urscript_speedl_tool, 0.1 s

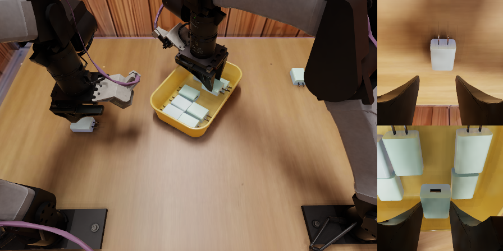R 62 443 398, -1 100 5, 55 -4 84, 34. L -257 440 304, -1 100 1, -2 1 -100, 49. Camera 504, 1 86 51, 100 -1 0

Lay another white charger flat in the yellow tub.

speedl(in_tool([-0.002, -0.001, -0.003, 0.00, 0.00, 0.00]), a=5) # right
rq_move(192) # right
speedl(in_tool([0.000, 0.000, 0.000, 0.00, 0.00, 0.00]), a=5) # left
rq_move(110) # left
